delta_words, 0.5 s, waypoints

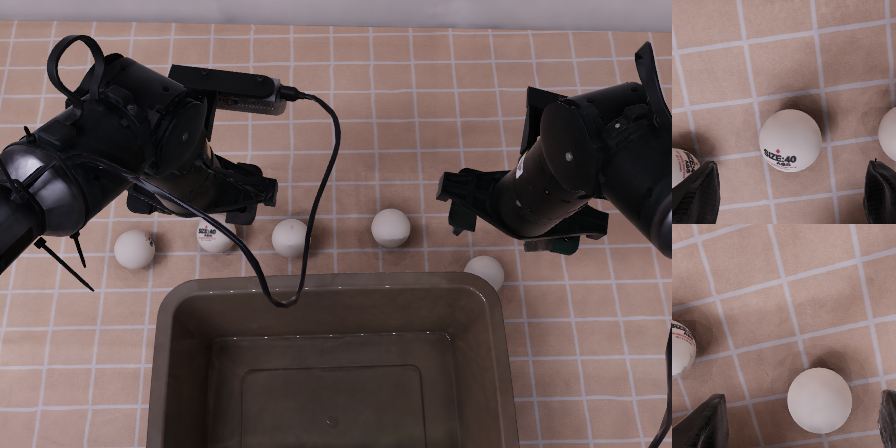R 151 620 264, -11 99 11, 97 13 -21, 61. L -122 615 287, 1 99 17, 99 1 -12, 62. Camera 709, 0 92 40, 100 0 0

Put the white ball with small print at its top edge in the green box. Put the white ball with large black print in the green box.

R right 5 down 10 near 29 tipnear 12 cw 14 tipleft 8 open 1 L down 25 away 4 tipaway 0 open 1
